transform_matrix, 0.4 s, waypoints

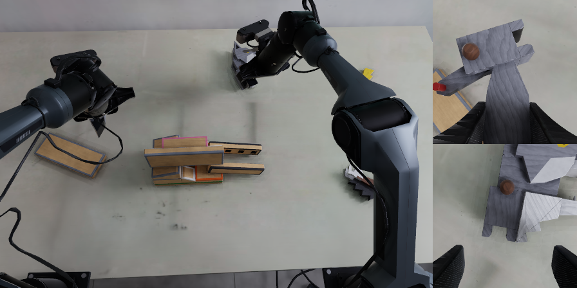R 512 -129 69, 20 22 -96, 53 -84 -8, 72. L 380 247 128, 36 30 -88, 39 -91 -15, 36. Camera 4 0 717, 44 -3 -90, -2 -100 2
right matrix: 0.824 0.529 0.201 0.512 0.490 -0.845 0.217 -0.129 0.285 -0.080 -0.955 0.069; gripper: 0.072
left matrix: 0.846 0.389 0.365 0.380 0.289 -0.909 0.300 0.247 0.448 -0.149 -0.881 0.128; gripper: 0.036

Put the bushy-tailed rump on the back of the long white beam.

right matrix: 0.820 0.535 0.205 0.513 0.497 -0.842 0.211 -0.129 0.285 -0.071 -0.956 0.069; gripper: 0.074
left matrix: 0.819 0.543 0.183 0.362 0.531 -0.839 0.116 0.264 0.216 0.002 -0.976 0.123; gripper: 0.000
